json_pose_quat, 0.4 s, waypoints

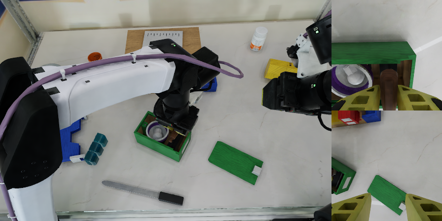R 237 -203 210, 44 21 -87, -1 -97 -24, 33. L 244 9 87, 2 -1 -100, -48 -88 0, 15. Camera -41 14 619, 54 4 -84, -1 -100 -5
{"right": {"position": [0.237, -0.203, 0.210], "rotation": [0.118, -0.966, 0.035, -0.225], "gripper": 0.033}, "left": {"position": [0.244, 0.009, 0.087], "rotation": [0.002, 0.969, -0.245, 0.011], "gripper": 0.015}}

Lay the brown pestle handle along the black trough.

{"right": {"position": [0.237, -0.202, 0.210], "rotation": [0.119, -0.966, 0.035, -0.226], "gripper": 0.032}, "left": {"position": [0.240, 0.010, 0.083], "rotation": [0.003, 0.969, -0.245, 0.010], "gripper": 0.000}}
